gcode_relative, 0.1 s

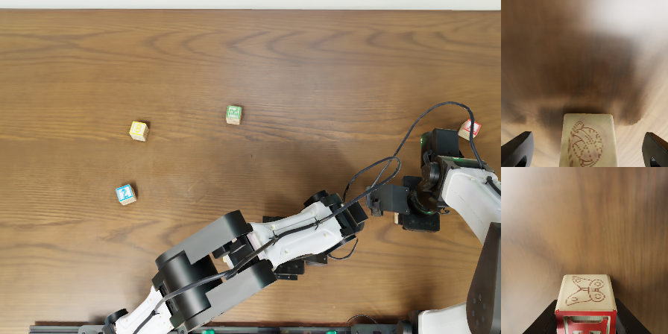R 246 -281 24, -1 0 -100, 99 -10 -1, 30. L 169 6 22, -1 41 -91, -100 -2 0, 69. Camera 38 36 920, 33 0 -95, 0 -100 0

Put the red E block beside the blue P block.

T1 G91 G1 X0.0 Y0.0 Z0.0 A0.0 B0.0 C0.0 S20.3
T2 G91 G1 X0.7 Y-1.1 Z2.9 A-0.2 B-0.3 C0.1 S69.9
